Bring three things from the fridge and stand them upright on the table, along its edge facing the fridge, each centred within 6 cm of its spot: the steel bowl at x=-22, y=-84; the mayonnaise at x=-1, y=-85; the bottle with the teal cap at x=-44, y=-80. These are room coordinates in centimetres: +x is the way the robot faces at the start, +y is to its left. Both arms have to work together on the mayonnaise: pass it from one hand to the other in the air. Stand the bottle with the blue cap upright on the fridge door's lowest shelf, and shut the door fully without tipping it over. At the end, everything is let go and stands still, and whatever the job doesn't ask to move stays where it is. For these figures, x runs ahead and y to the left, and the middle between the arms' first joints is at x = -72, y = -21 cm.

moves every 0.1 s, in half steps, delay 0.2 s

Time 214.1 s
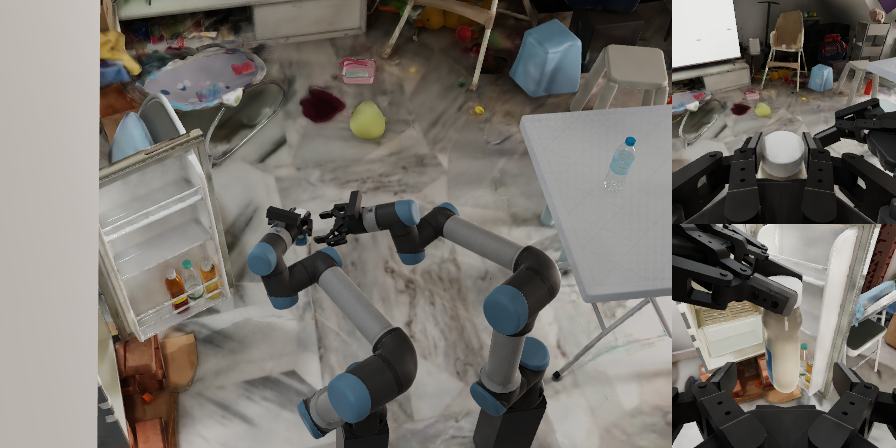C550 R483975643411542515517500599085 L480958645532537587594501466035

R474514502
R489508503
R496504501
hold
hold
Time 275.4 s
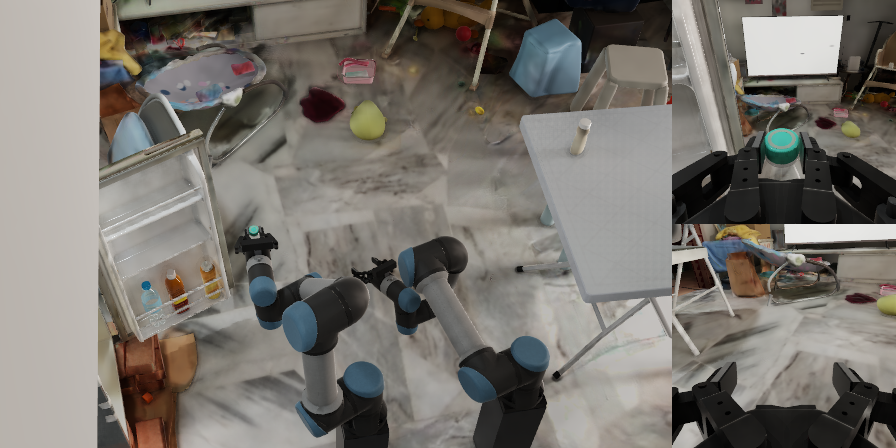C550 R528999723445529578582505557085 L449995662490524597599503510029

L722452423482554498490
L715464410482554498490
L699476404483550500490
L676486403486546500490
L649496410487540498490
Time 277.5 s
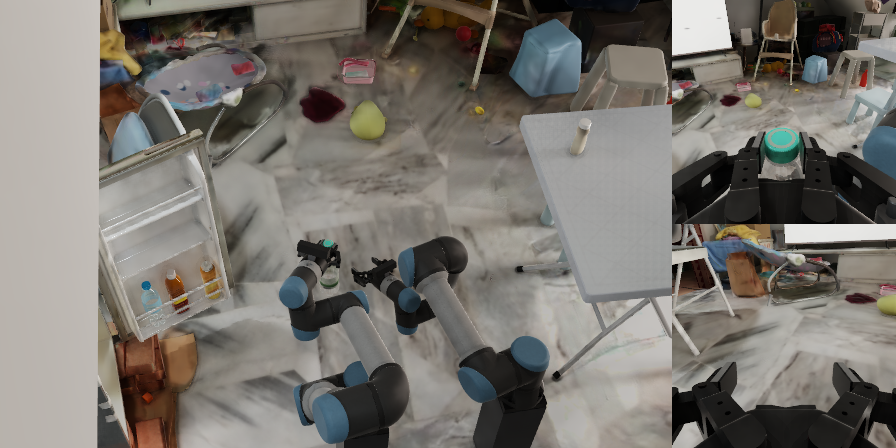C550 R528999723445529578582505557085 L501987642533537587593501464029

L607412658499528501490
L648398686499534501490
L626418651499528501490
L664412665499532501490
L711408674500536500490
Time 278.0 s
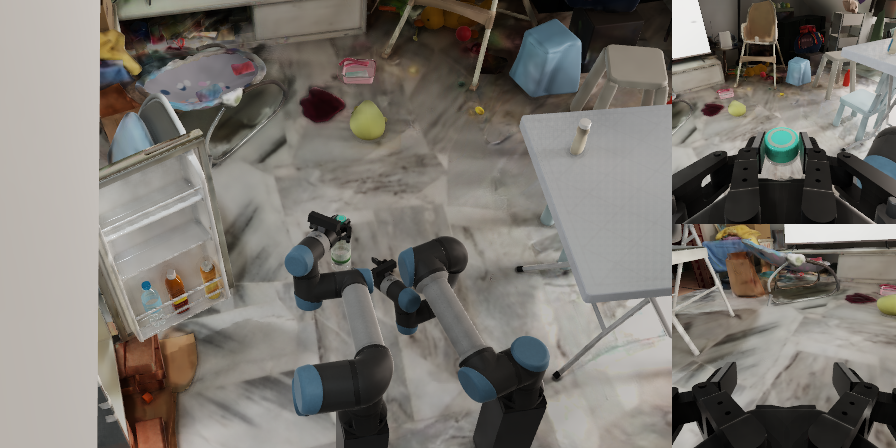C550 R528999723445529578582505557085 L514976662544538581588501452030

L678426639500528500490
L734420652500534500490
L682444608500524500490
L747436618500532500490
L693454586500524500490
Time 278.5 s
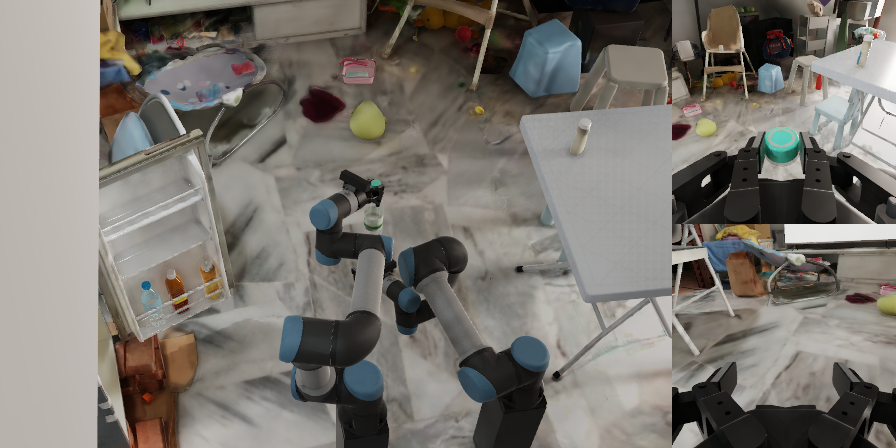C550 R528999723445529578582505557085 L545963686558539572578501437030

L768446592501532501490
L711460567500524500490
L790454563501532501490
L728466542500524500490
L806462528500530500490
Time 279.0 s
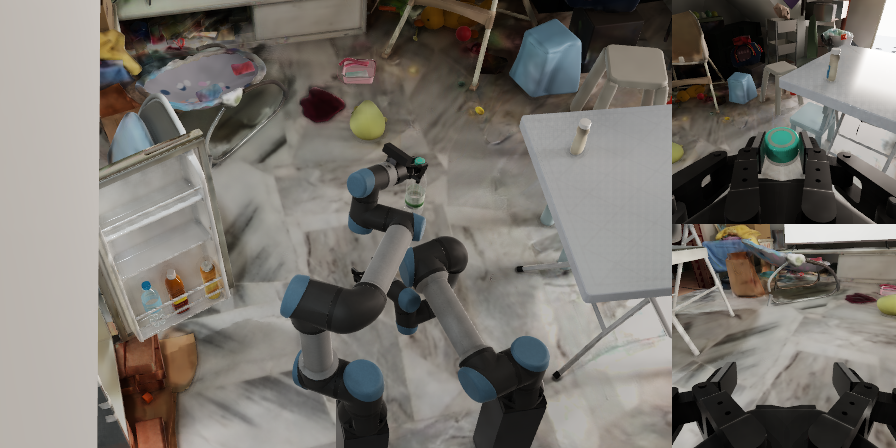C550 R528999723445529578582505557085 L581956698568539563567502426030

L739472515500524500490
L814472492501530499490
L744480488501522499490
L813482460501530499490
L741488463500522500490
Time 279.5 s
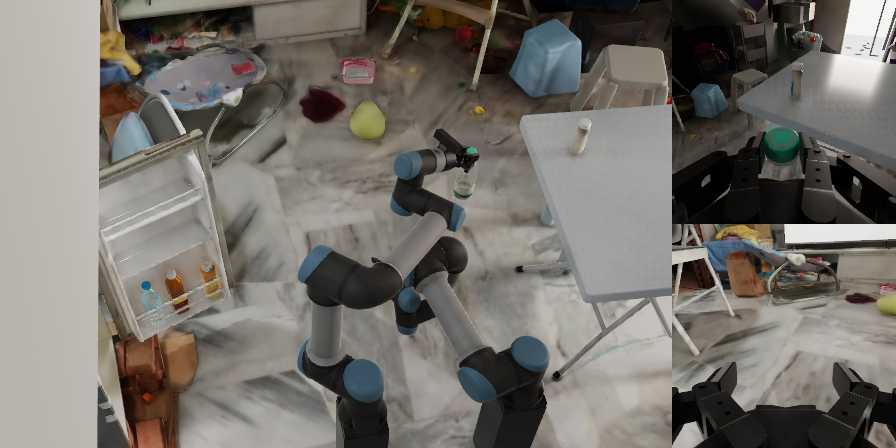C550 R528999723445529578582505557085 L622952699576539552556502417030

L803490428500528500490
L732494438500520500490
L782496401500526497490
L714498420500520497490
L754502384500524497490
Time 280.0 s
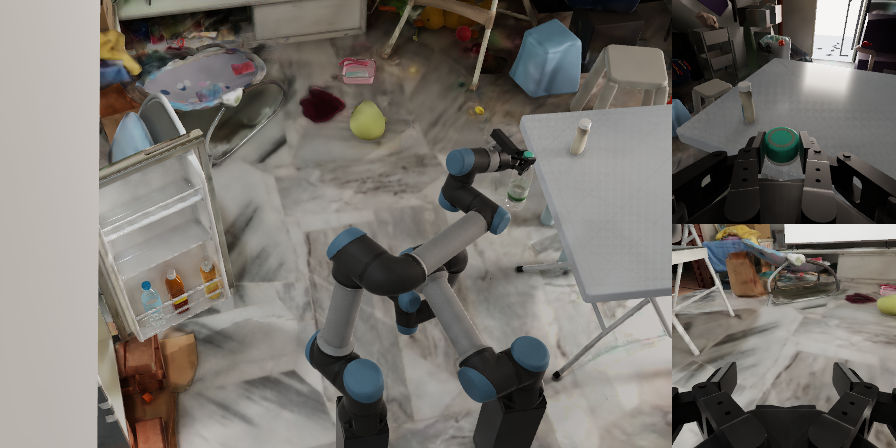C550 R528999723445529578582505557085 L662950690582538542544503410030

L690502409499518499490
L720506377500520500490
L731510356500522500490
L685508381501518499490
L679510372500518497490
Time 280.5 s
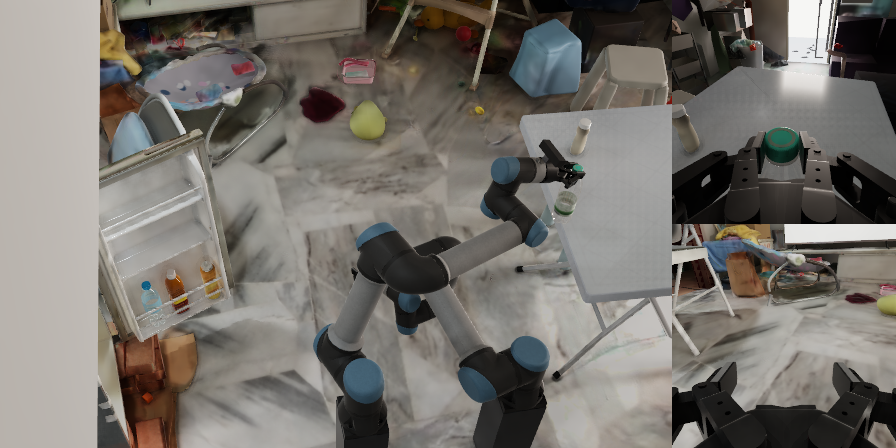C550 R528999723445529578582505557085 L692951675586538533535502406030

L652510384500516497490
L621508403499512499490
L585506432499508499490
L550504460
L526504481
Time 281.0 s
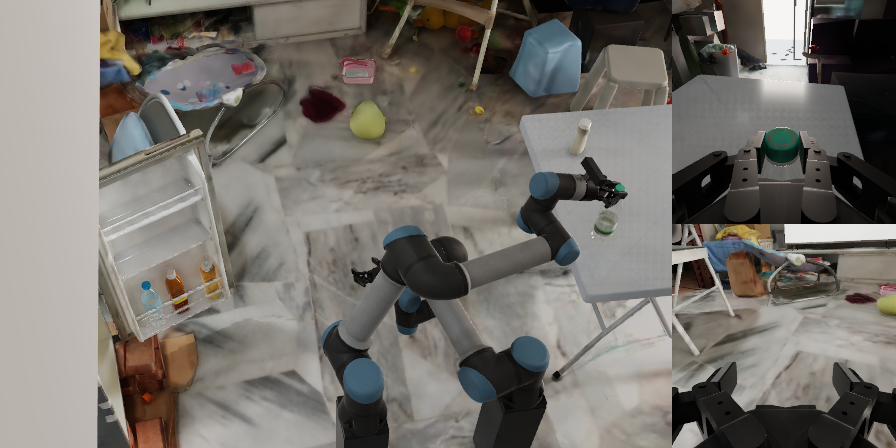C550 R528999723445529578582505557085 L716952657589537525526502404030

L513502493
L507502499
L504500502
L503500503
hold
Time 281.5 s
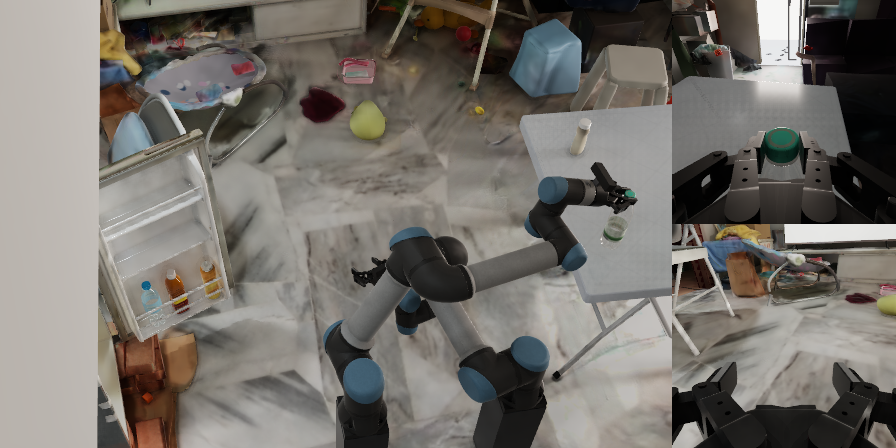C550 R528999723445529578582505557085 L719953655590537524525502403030

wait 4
L499504501
L499506501
L499516501
L499524501
L499532501
L499536501
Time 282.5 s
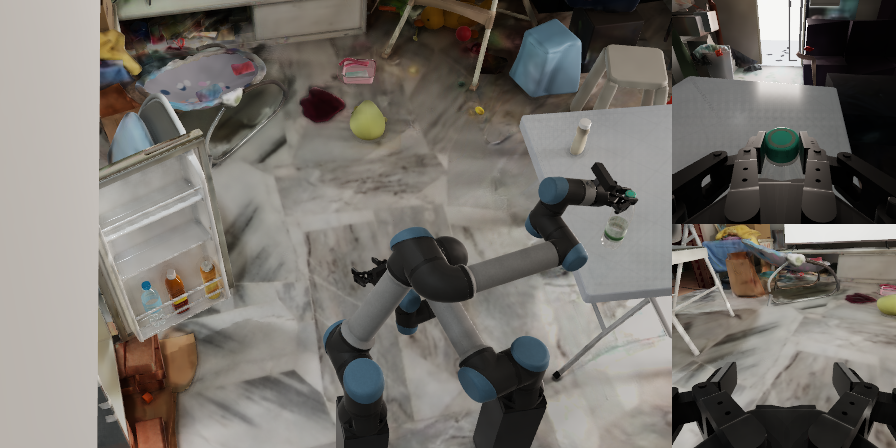C550 R528999723445529578582505557085 L720953655590537525526502403030

L499534501
L499532501
L499526501
L500524500
L500520500
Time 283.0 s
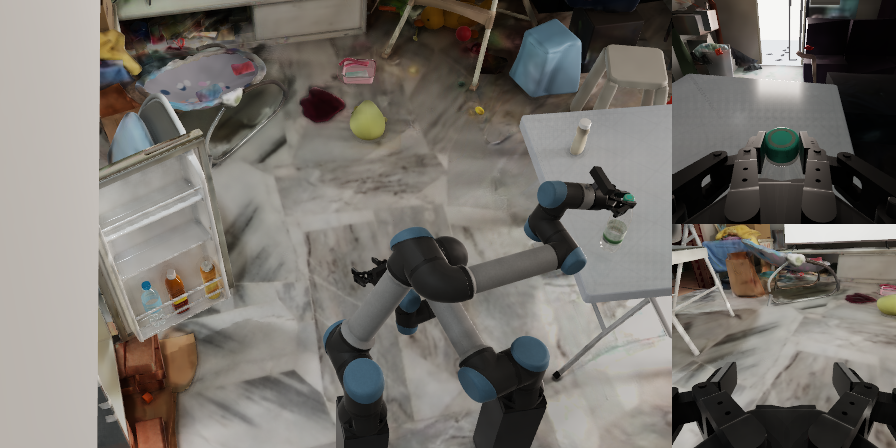C550 R528999723445529578582505557085 L719957655590536525526502403030

L500518500
L500514500
L500512500
L500508500501500501517
L500506500501500501517
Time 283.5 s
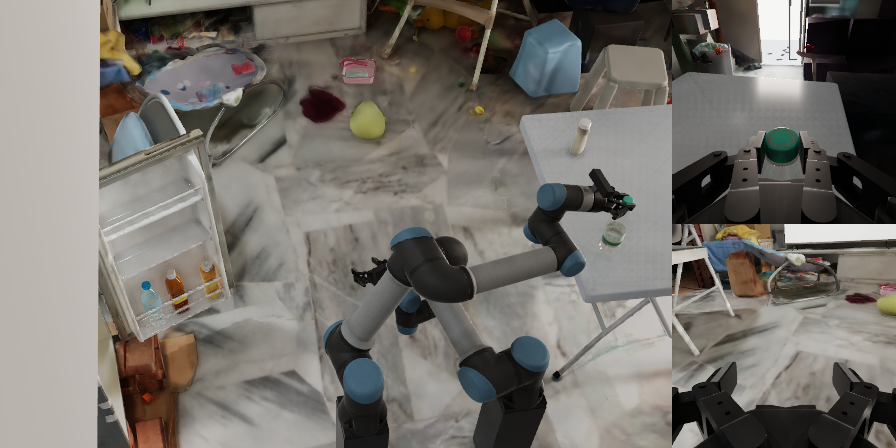C550 R528999723445529578582505557085 L720959655590536525526502403030

L500504500501500501517
L499502499500500500517
L499500499500500500512
L499498499
L496494498
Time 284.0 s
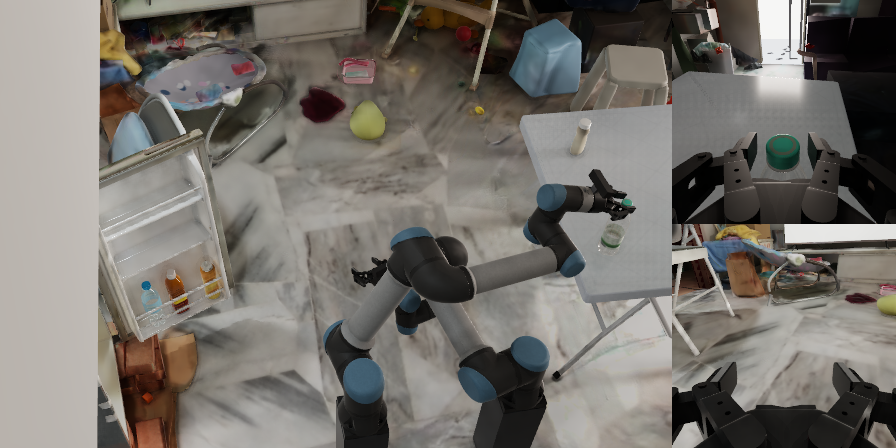C550 R528999723445529578582505557085 L719960655590537525526502403046

L492490497
L485484495
L476478492
L469472491
L465468489
L462466489
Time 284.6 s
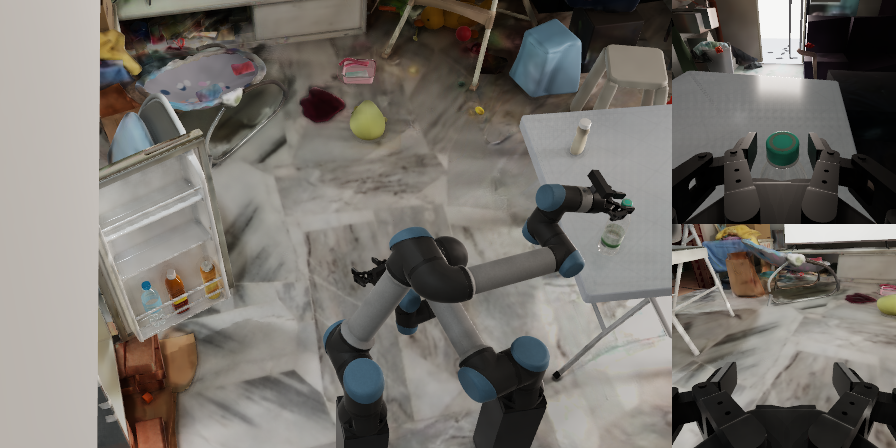C550 R528999723445529578582505557085 L718959654589537525526502403046

L459466489
L458466491500500500477
L458466491500500500477
L466472494500500500477
L476478495
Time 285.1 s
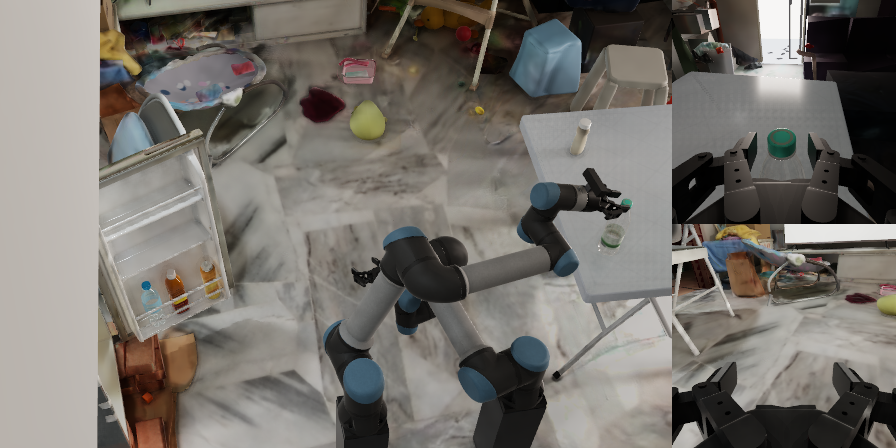C550 R528999723445529578582505557085 L713956653589537525526502403046

L484484498500500500491
L490488498
L493490501
L496494501
hold
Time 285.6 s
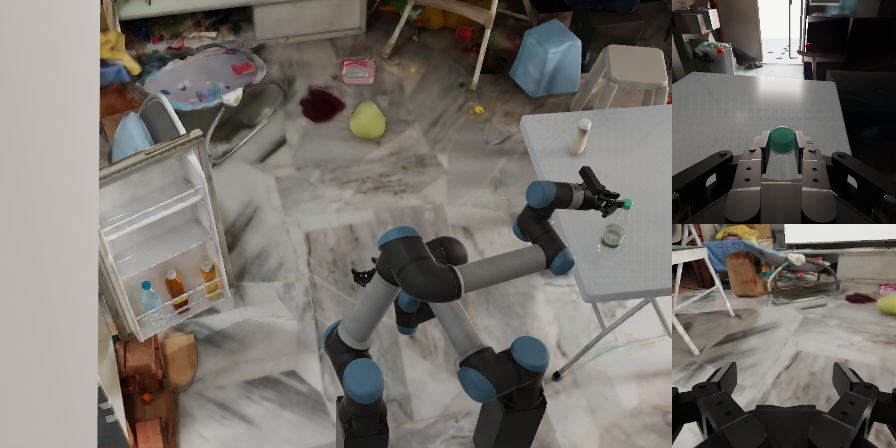C550 R528999723445529578582505557085 L710953652589537525526502403023

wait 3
L496502510
L475504538500492500500
L443508582500482500500
L398514637500470500500
L345518691497458500500
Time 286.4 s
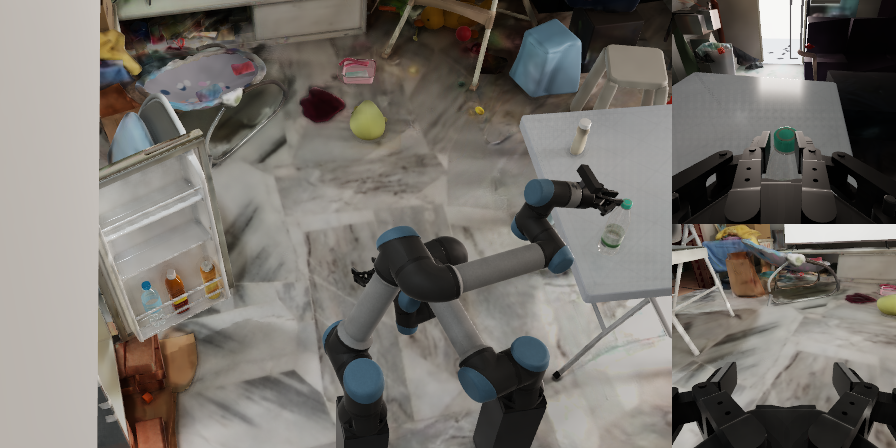C550 R528999723445529578582505557085 L707953657589537527529502404023

L362516663497464500500
L316520696497454500500
L357514646499464501500
L298520685499452501500
L340516642499464501500
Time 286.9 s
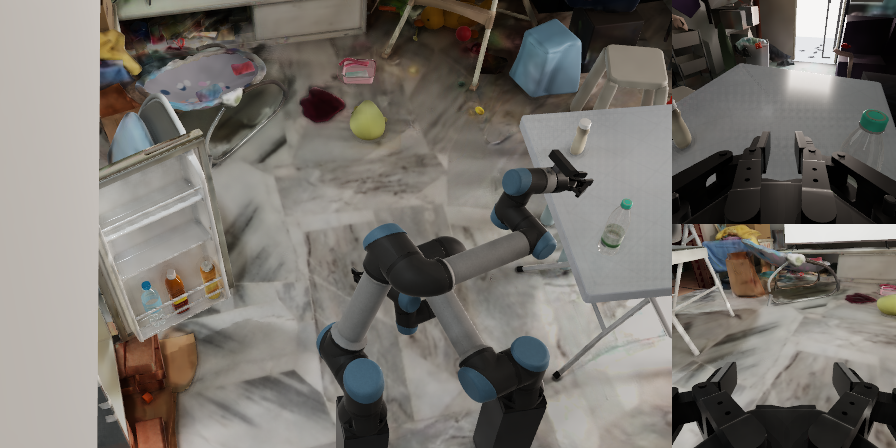C550 R528999723445529578582505557085 L684956683581538544547502412023

L266522683497448500500
L313518640499460499500
L230524675499444499500
L285518634500456500500
L195526662499440501500
